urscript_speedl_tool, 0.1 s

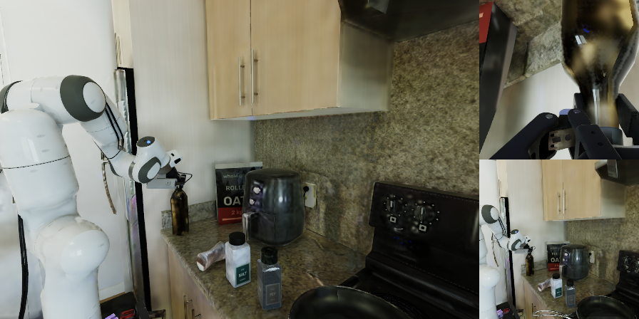R -317 279 1098, 13 70 71, -98 0 18, 35. Camera 530, 0 14 99, 100 2 0

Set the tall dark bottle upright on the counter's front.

speedl(in_tool([0.000, 0.000, 0.000, 0.00, 0.00, 0.00]), a=5)
rq_move(255)
